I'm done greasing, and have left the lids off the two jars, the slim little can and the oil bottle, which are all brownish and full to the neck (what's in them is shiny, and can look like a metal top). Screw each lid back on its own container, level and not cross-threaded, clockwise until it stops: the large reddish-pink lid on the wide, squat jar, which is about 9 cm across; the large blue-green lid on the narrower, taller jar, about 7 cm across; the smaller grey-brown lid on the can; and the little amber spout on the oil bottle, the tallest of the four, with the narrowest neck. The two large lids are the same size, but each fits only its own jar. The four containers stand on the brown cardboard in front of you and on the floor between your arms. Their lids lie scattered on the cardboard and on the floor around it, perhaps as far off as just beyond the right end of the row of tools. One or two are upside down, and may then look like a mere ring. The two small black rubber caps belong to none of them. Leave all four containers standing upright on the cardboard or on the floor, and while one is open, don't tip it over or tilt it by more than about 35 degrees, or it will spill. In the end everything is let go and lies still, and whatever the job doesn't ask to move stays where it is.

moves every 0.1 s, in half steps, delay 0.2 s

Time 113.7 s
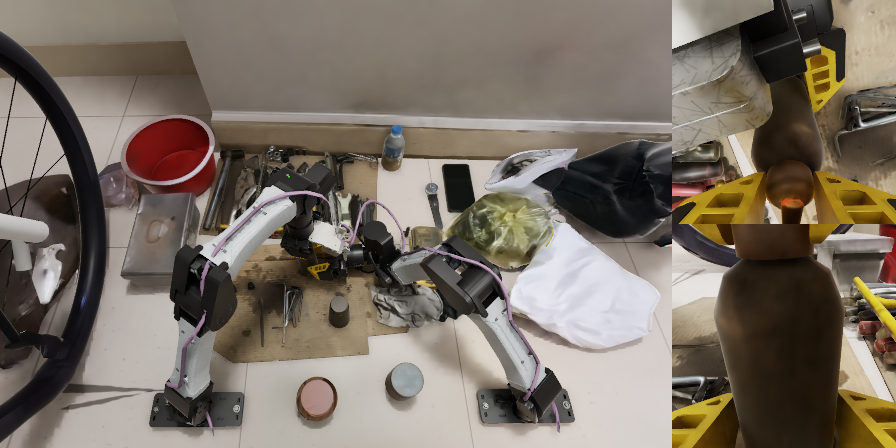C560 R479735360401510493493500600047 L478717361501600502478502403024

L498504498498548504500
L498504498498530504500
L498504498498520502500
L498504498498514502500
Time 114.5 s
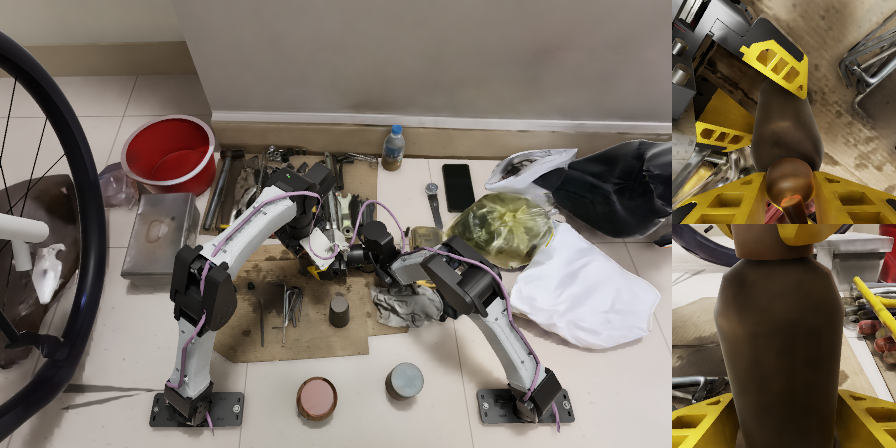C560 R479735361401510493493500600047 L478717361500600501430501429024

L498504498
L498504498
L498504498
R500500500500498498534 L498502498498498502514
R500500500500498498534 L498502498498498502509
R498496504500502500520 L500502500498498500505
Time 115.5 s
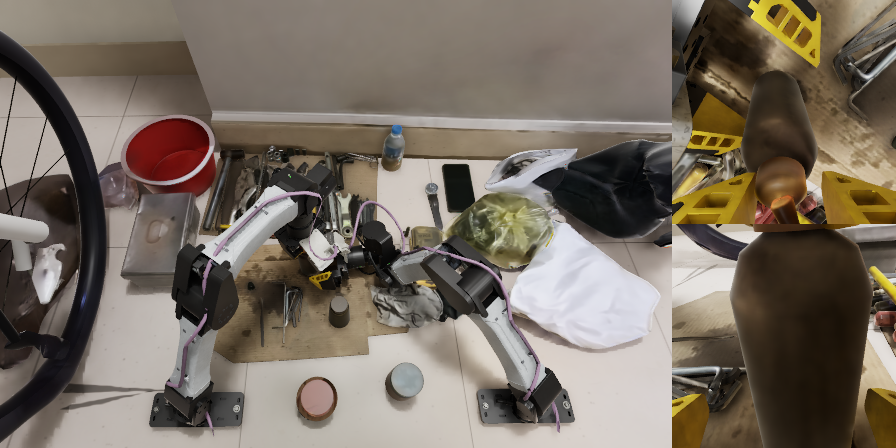C560 R479737358402512488488503599080 L477718361498600501429499430033

R513480513506508504500 L502482500
R531474512504510504500 L502466500
R570458510502508502500 L498448498
R599442513502506502500 L492442494498496500500
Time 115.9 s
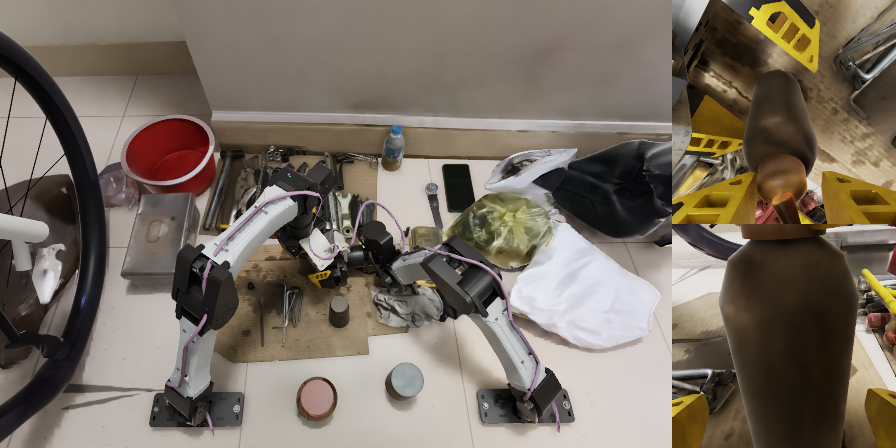C560 R480736359401512490491502600080 L477716361498600501429500430033

R595426515504500504500 L457446472494490502500
R576422508506492504500 L422452454494486502500
R543444490502488502500 L378454429492476502500
R523472475496486498500 L354436418498472500500
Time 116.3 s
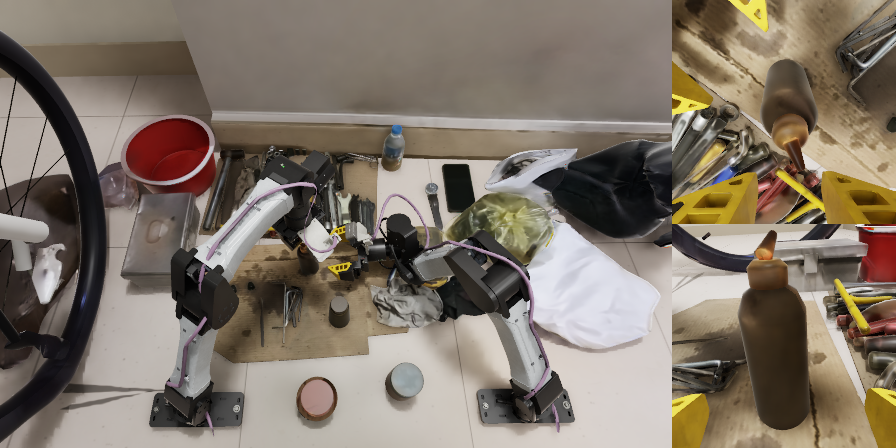C560 R494726364401511497497500600080 L476708361499600503430501429033

R509502472492488494500 L364434421504470496500
R507516478490490493500 L382448428504472496500
R507518482492494494500 L419474446500478498500
R507514484492494496500 L446490461498484500500
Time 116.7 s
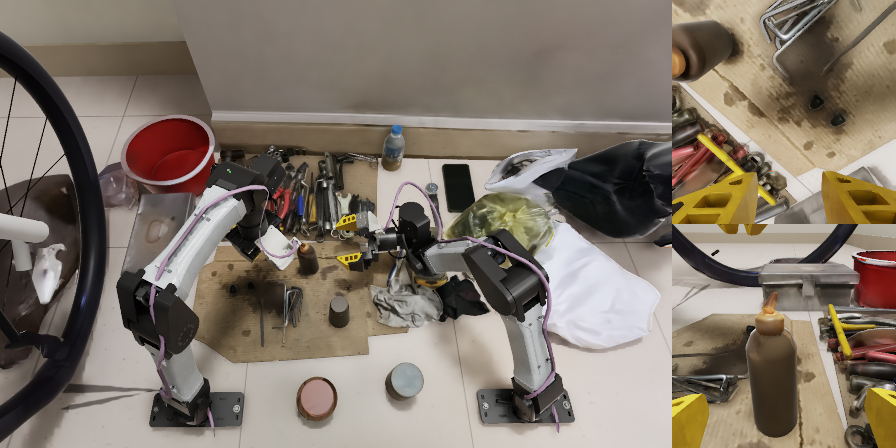C560 R497718364401509494494497600080 L453700350498600501442499418033

R505514486494494496500 L475498477498492500500
R505510486494494498500 L489500483
R505508488496496498500 L495496488
R502506492 L495494488
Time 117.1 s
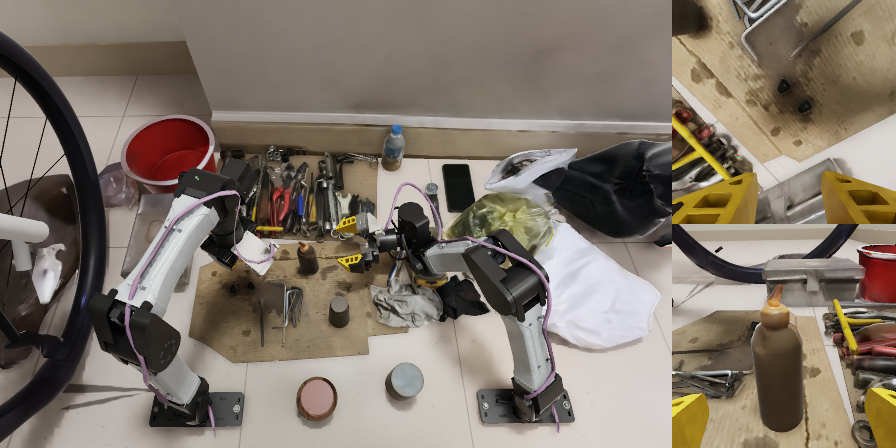C560 R497720363401510493493499600080 L445698345498600500449499414033

R502502496 L495494488
L495494488
L495494490
L496496494
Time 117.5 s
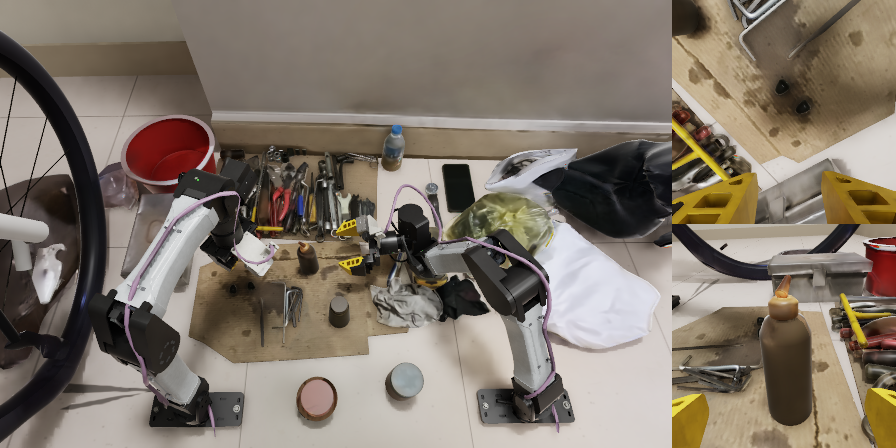C560 R498721362401511491491501600080 L445698345498600499449498414033

hold
hold
hold
hold
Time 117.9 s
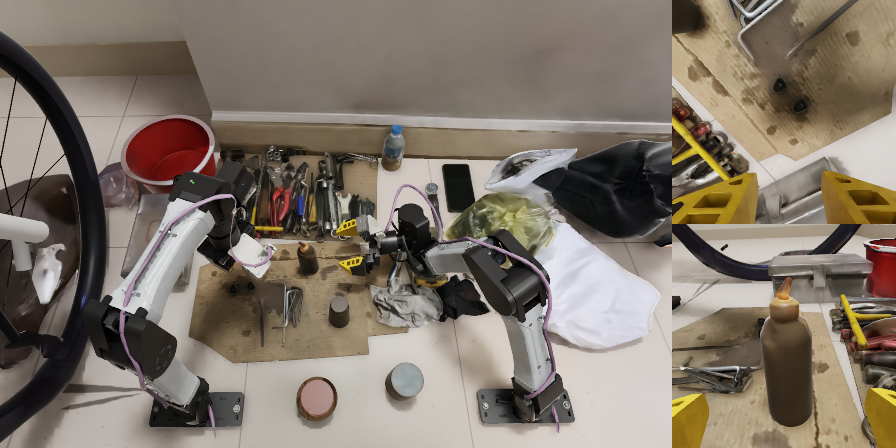C560 R498720362401511491491501600080 L444697344498600500450500414033

hold
hold
hold
hold
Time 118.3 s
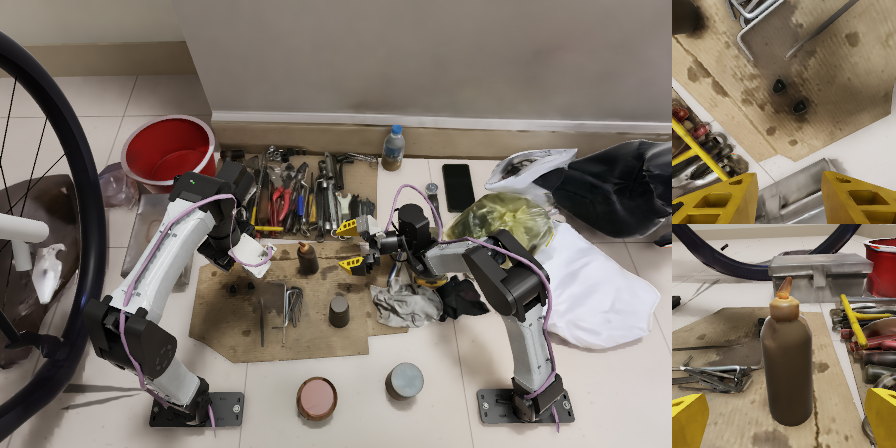C560 R498721362401511491491501600080 L444697343499600500450499414033

hold
hold
hold
hold
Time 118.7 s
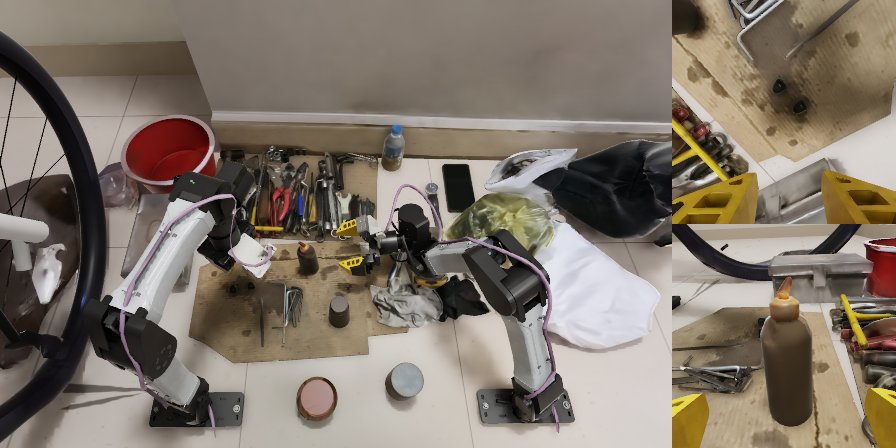C560 R498721362401511491491501600080 L444697343499600500450499414033

hold
hold
hold
hold
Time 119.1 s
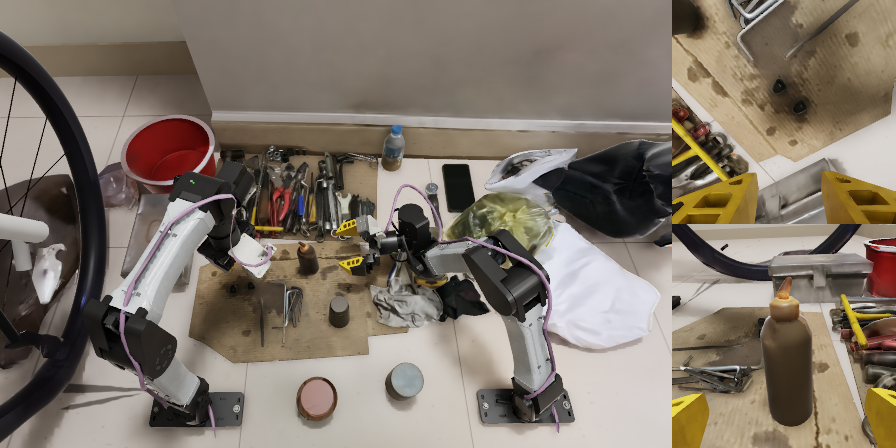C560 R498721362401511491491501600080 L444697343499600500450499414033

done
